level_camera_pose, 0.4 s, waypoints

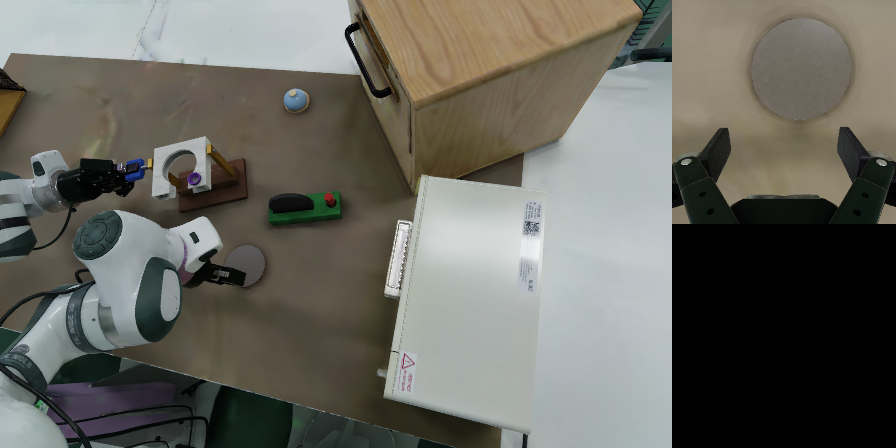R -380 744 165, 1 100 4, 98 0 -20, 85. L -567 665 394, 99 -1 17, -2 -100 5, 15. Camera 810, -17 93 34, 98 18 0
R405686291501600504598500480085 L358666348599499517498400505015

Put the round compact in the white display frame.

R406688288501600505595500469085 L358666348599499517498400505000
